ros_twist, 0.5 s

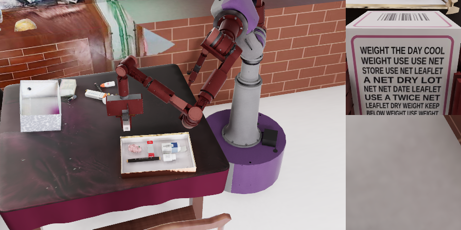R 445 -410 -372, 35 -1 -94, -1 -100 1, 92. L 477 710 91, 0 0 -100, 92 38 0, 30. Base. Head 43 48. Camera -163 2147 1344, 22 -76 -61, -96 -28 0

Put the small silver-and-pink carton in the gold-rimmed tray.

right_twist: {linear: {x: 0.001, y: 0.000, z: 0.000}, angular: {x: 0.00, y: 0.00, z: 0.00}}
right_gripper: {position: 0.092}
left_twist: {linear: {x: -0.145, y: 0.238, z: -0.001}, angular: {x: -0.02, y: 0.01, z: -0.02}}
left_gripper: {position: 0.023}
cmd_vel: {linear: {x: 0.000, y: 0.000}, angular: {z: 0.000}}
head: {pan: 0.00, tilt: 0.00}
